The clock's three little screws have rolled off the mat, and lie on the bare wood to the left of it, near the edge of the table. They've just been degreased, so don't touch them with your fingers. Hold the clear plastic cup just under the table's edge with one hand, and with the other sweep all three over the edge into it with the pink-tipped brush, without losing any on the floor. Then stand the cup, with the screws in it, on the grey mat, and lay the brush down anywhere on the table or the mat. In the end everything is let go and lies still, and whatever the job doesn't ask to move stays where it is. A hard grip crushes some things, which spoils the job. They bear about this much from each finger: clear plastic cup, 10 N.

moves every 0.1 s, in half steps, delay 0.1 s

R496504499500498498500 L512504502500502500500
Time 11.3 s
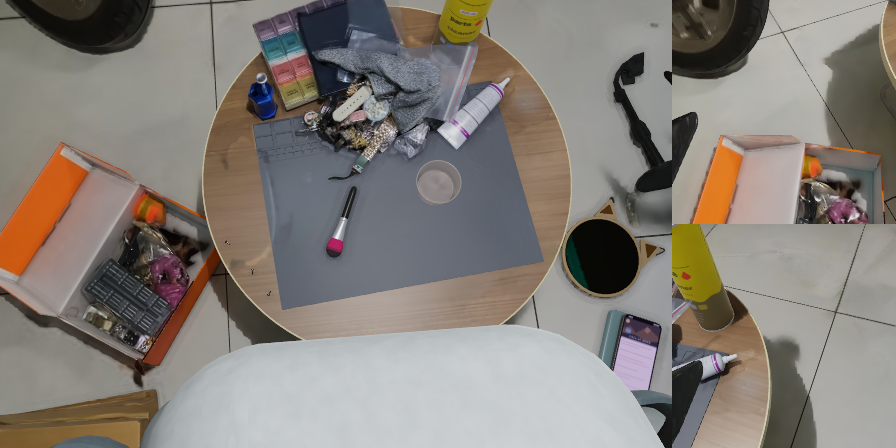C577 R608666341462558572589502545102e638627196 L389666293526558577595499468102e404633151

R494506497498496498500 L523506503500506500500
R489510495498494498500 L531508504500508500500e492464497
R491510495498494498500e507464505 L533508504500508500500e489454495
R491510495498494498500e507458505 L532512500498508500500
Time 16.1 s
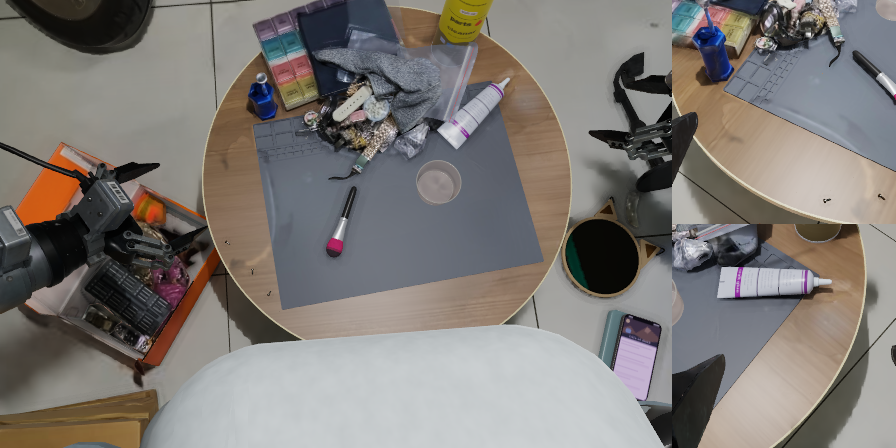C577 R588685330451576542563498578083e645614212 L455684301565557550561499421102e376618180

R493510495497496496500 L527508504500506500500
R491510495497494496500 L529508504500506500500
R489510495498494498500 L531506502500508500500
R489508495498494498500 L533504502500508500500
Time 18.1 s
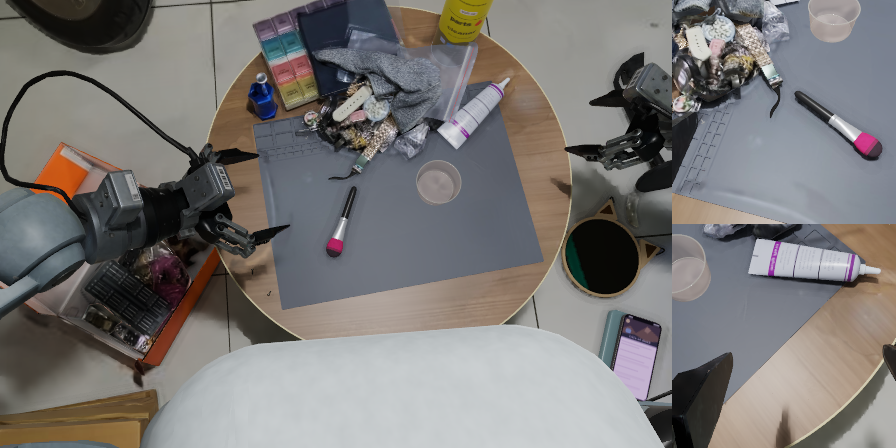C577 R581692327451582530551499586076e646613220 L483691304575557533540500408102e366614220

L527510502500506500500
Re500510500 L527510502500508500500
Re500510500 L525508503500506498500
L523508503500504500500
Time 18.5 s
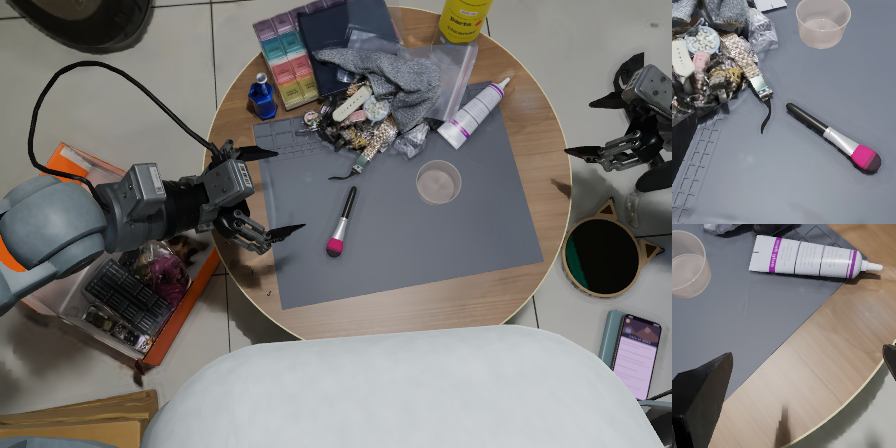C577 R581693327451582530551499586076e646614220 L488693305577557529535500406102e367613230

L525510503500506500500
L529510502500506500500
L527510506500504500500
L529508504500506498500
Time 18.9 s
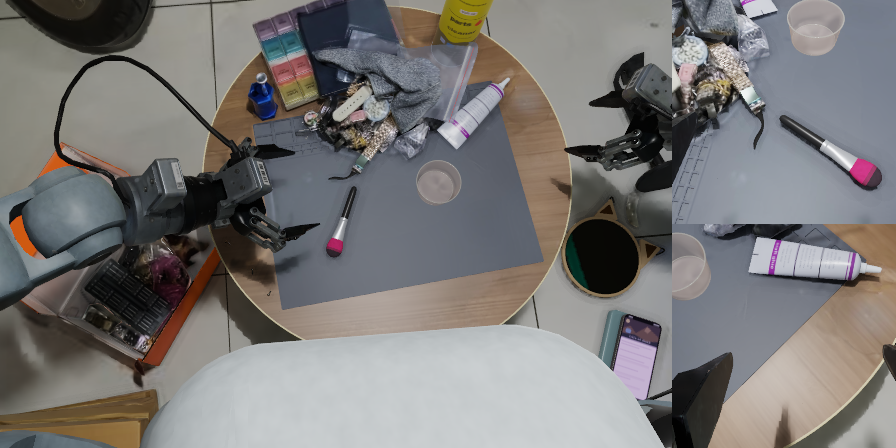C577 R581692327451582530551499586076e646614219 L494695306578557526532500405102e368613238

L529508506500506498500
L527510506500506500500
L523506505
L523506505500504500500
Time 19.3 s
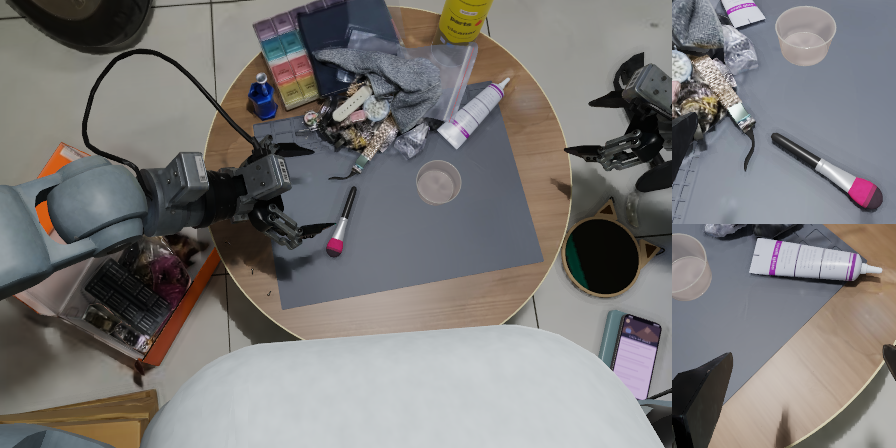C577 R581692327451582530551499586076e646614219 L499696306579557523528500404102e370613247

L527508504
L529510506500504500500
L529510504
L527510506502502498500
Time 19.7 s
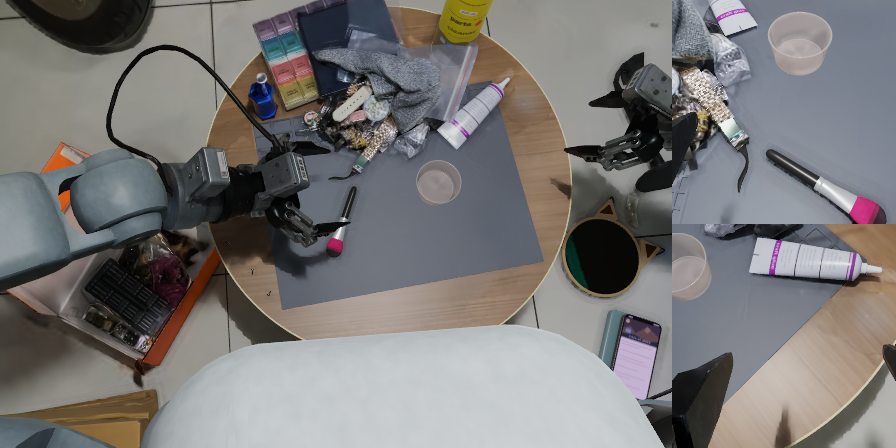C577 R581692327451582530551499586076e646614219 L504698307579557521525500403102e373614254

L527510504500504498500e520494542
L527510506e522492545
L521508507502504502500
L523510505
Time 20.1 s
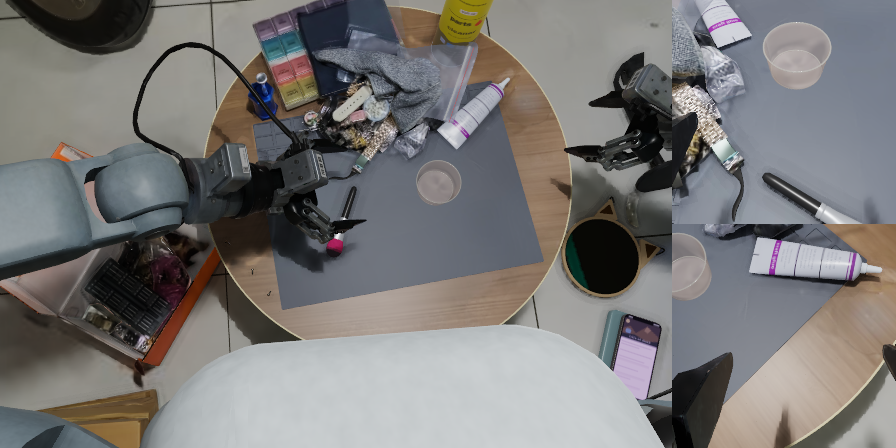C577 R581692327451582530551499586076e646614219 L510700308580557519523500403102e377613262

L525512507
L527512506
L527510506
L527510506e525496537
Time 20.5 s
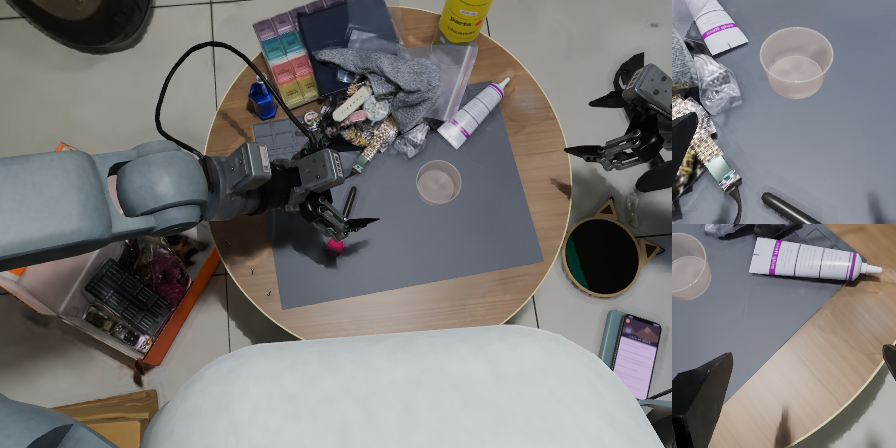C577 R581692327451582530551499586076e646614219 L515702309580557519522500402102e380614268

L527512506e528494539
L525514505500502500500
L521512505
L521510505
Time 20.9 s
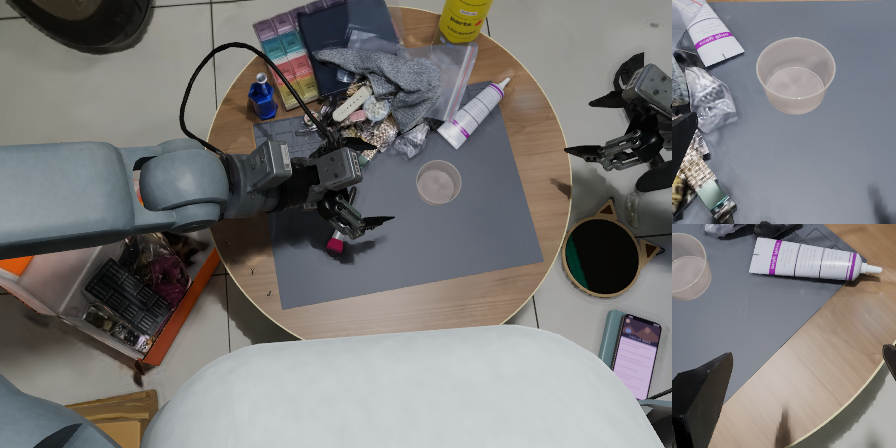C577 R581692327451582530551499586076e646614219 L520705310580557518522500402102e385614275

L519508507
L519506505e522492525
L517506506e524490525
L515508504
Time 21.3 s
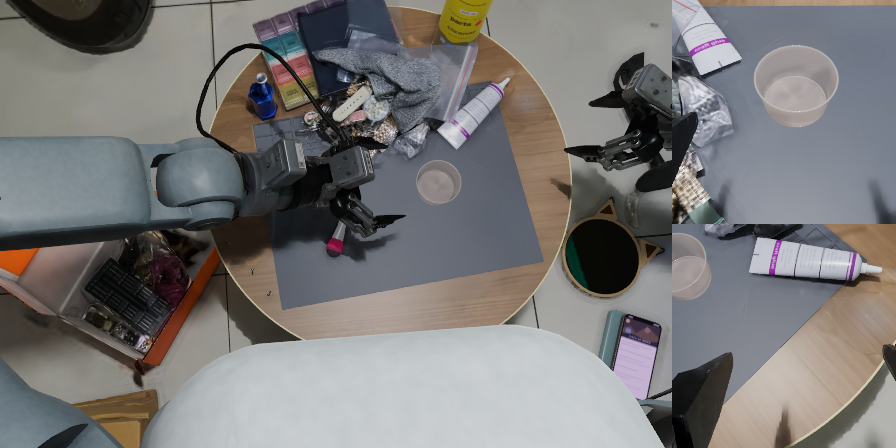C577 R581692327451582530551499586075e646614219 L524706311581556518522500402102e389615279

L511508505
L512506502
L512504502
L510502503e517490518
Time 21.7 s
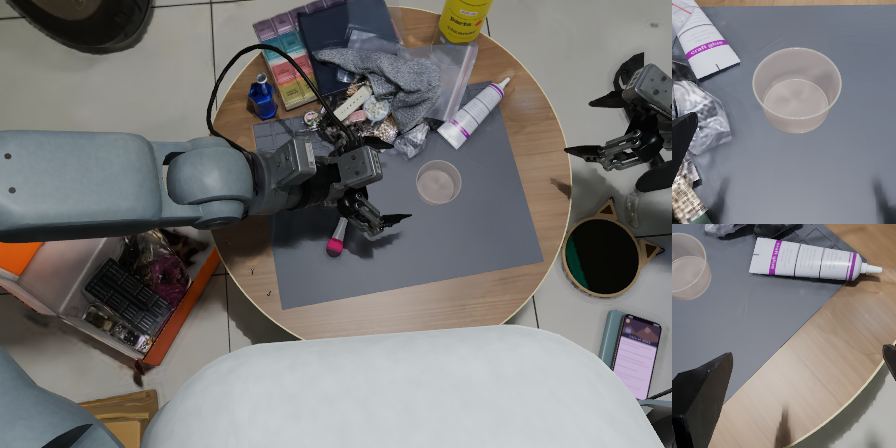C577 R581692327451582530551499586075e646614219 L526708312580557518521500402102e392615282

L510504503e519486518
L506506503
L506504503
L509504505
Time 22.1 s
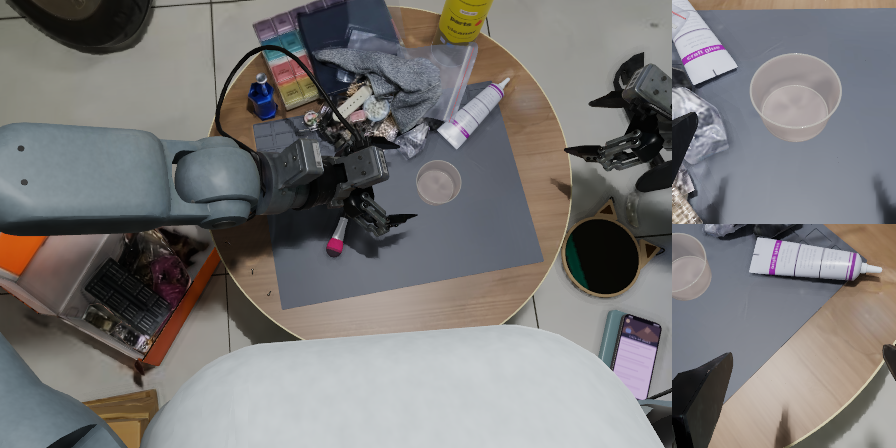C577 R581692327451582530551499586075e646614219 L528708312580557518521500402102e394614285

L510504503
L510504503
L510502503e516492514
L510502503e518490516
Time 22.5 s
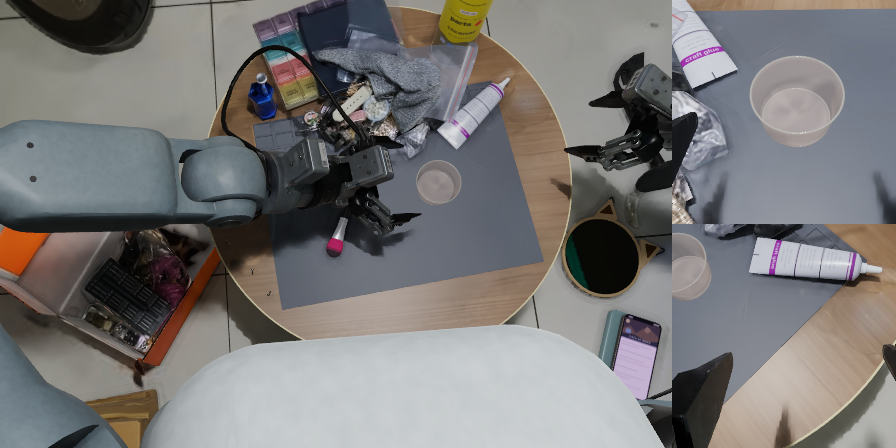C577 R581692327451582530551499586075e646614219 L530709312580557518522500402102e396614286

L506504503
L505504503
L503502504
hold
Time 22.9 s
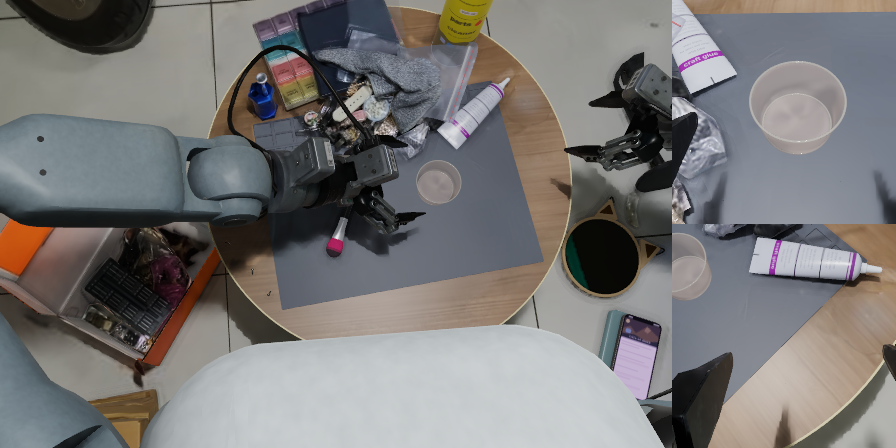C577 R581692327451582530551499586075e646614219 L531709313580557518521500402102e398613288

hold
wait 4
L506512501
L510522503
L510528503
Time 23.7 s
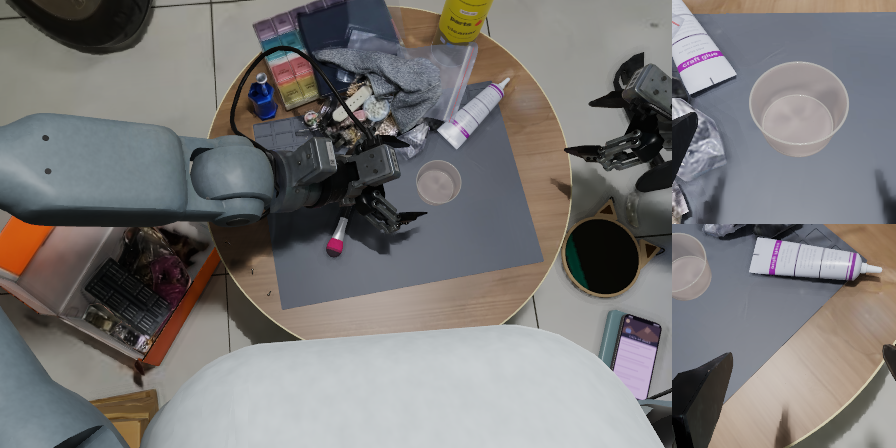C577 R581692327451582530551499586075e646614219 L532711313581556518522500402102e399614289

L511528505
L511528505e527504520
L509526505e529498520
L501516506
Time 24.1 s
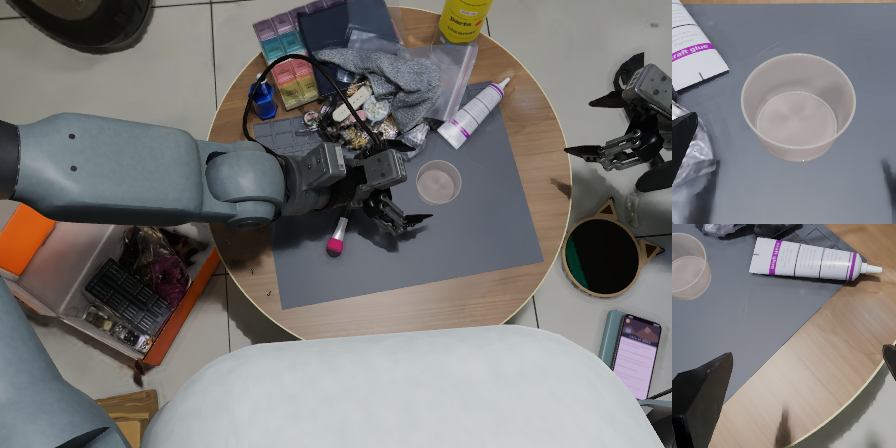C577 R581692327451582530551499586075e646614219 L535716313581556518521500402102e403617292

L503512508500500502495
L509514505500500500495
L510516503500500500495
L511516505500500500495e527494517
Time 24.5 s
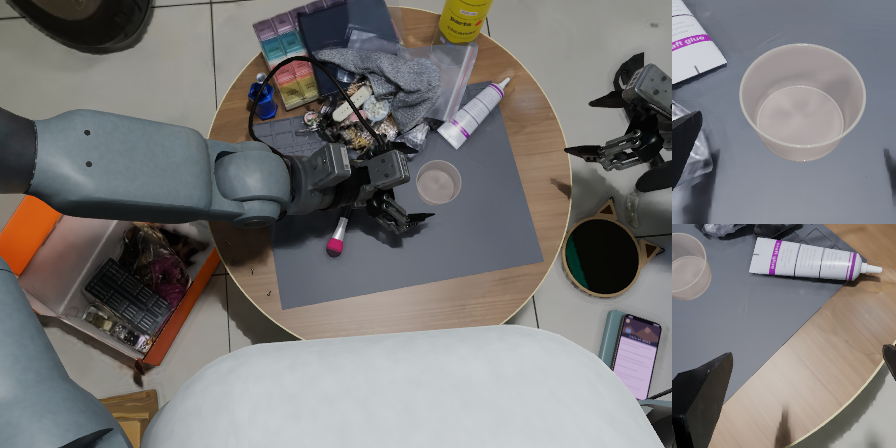C577 R581692327451582530551499586075e646614219 L536719314580557517521500402098e407617294

L511512505500500500495e531490518
L505512505
L503510508
L505510505
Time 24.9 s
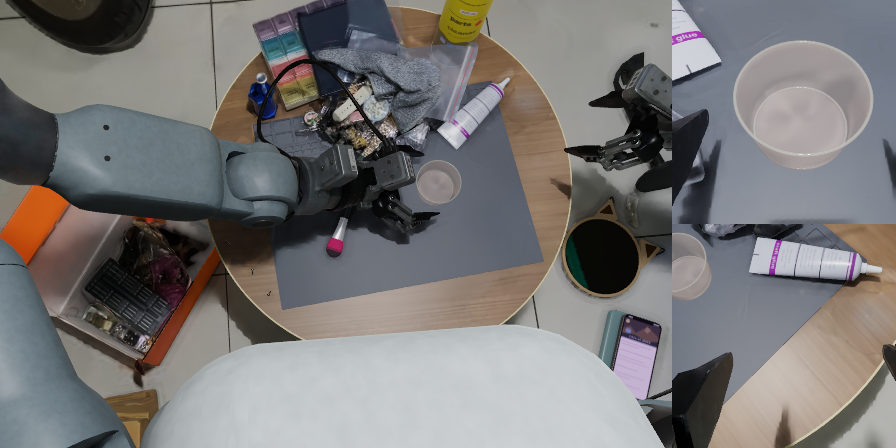C577 R581692327451582530551499586075e646614219 L538722315581557517521499402093e411617297

L506510503500500500495e522492511
L506506503502500500495e524488513
L505506503502500502495
L503506504
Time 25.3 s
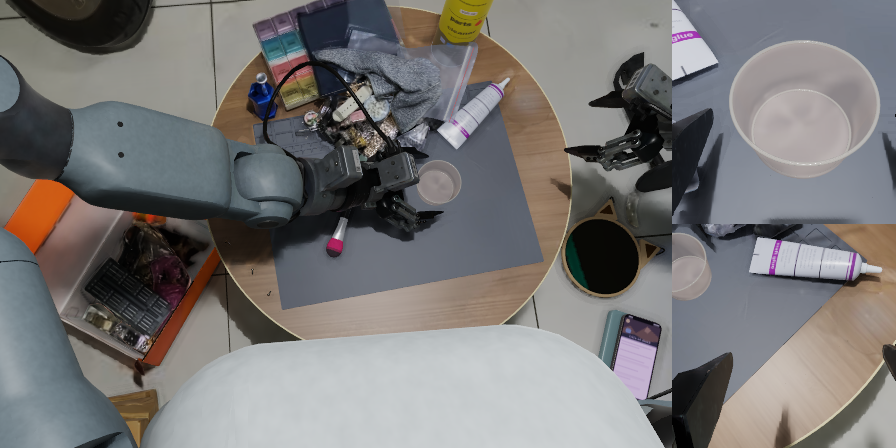C577 R581692327451582530551499586075e646614219 L540723315581556517521500402088e415617299

L505506503
L506508503e519494509
L508506503e524492511
L505506505
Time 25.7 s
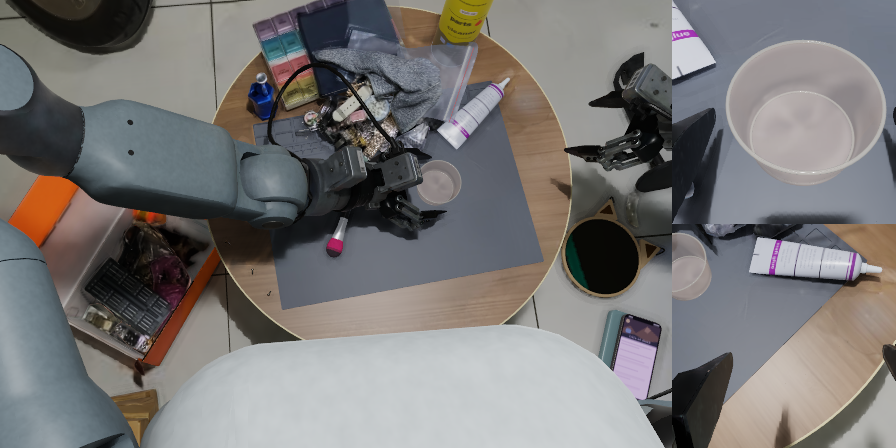C577 R581692327451582530551499586075e646614219 L541725315581557517522499402087e417617300

L503506508
L505506505
L506506501
L504502501
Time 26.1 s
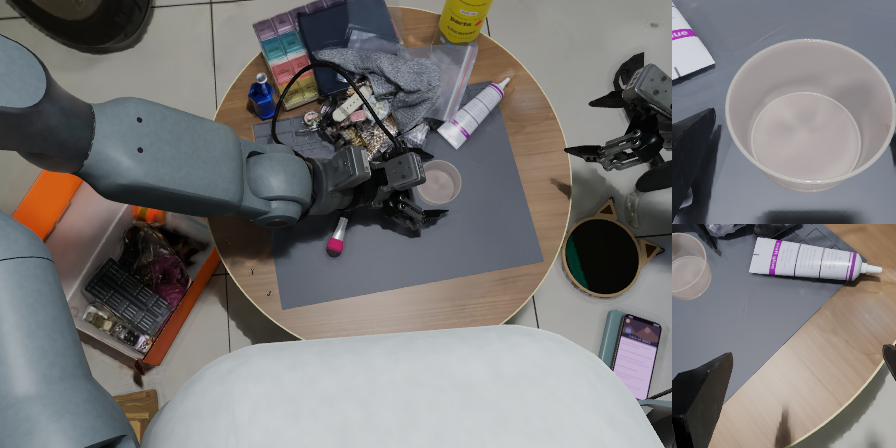C577 R581692327451582530551499586075e646614219 L542726316580557517521500402087e419617301

Le508494503
hold
hold
hold
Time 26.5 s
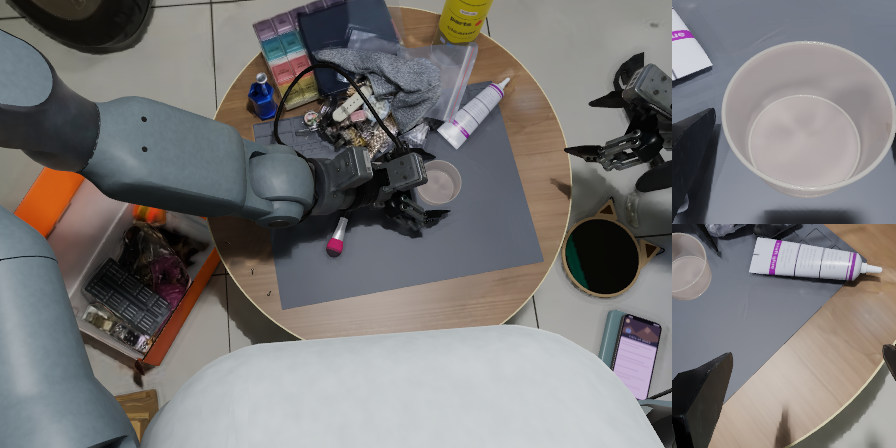C577 R581692327451582530551499586075e646614219 L543726316580557517521500402087e420616301

hold
L498500502500500500495
L498500500500500500495
L500500500500500500495
L500500498500500500495
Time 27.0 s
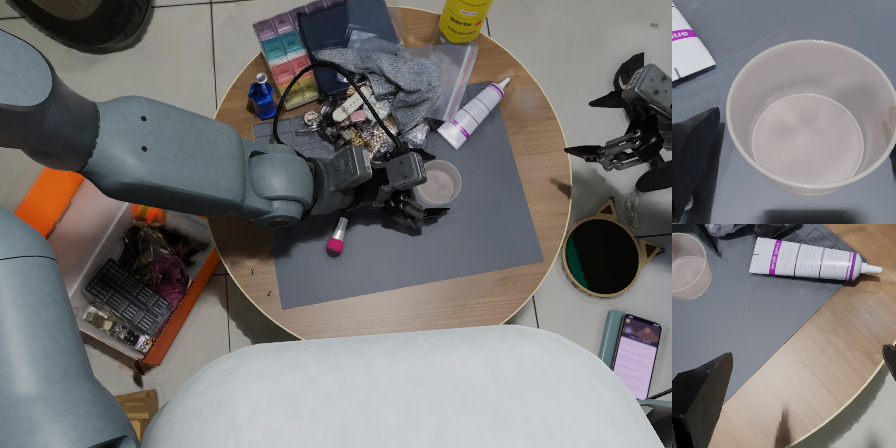C577 R581692327451582530551499586075e646614219 L542726316580557518522500402083e420616301

L500500498500500500495
L502500498500500500495
hold
hold
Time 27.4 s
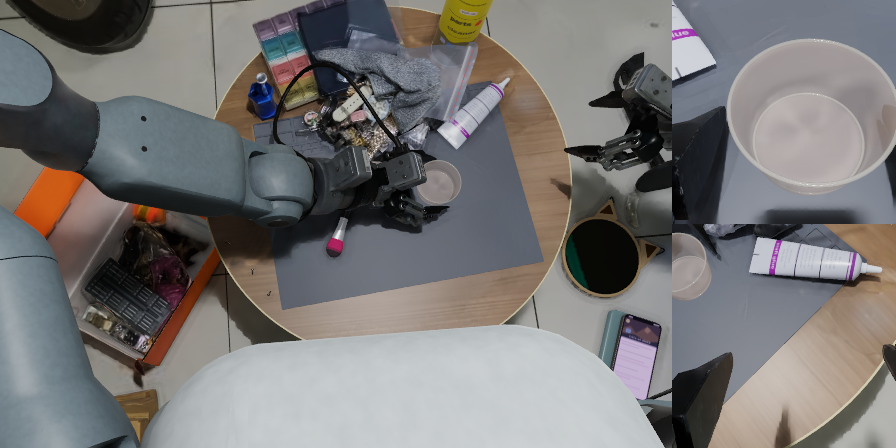C577 R581692327451582530551499586075e646614219 L542726316580557518522500402077e420616301

hold
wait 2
L500500500500500500495
L500500500500500500495
L500500500500500498495
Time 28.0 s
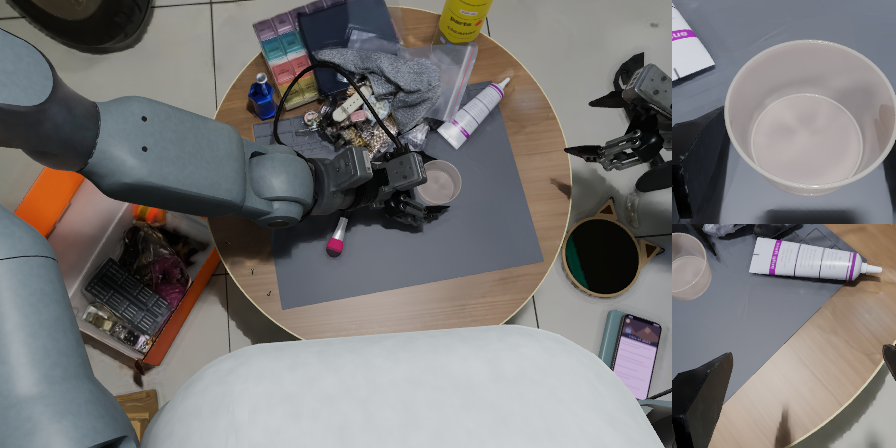C577 R581692327451582530551499586075e646614219 L542726316580557518522500402074e421616301

hold
hold
hold
hold
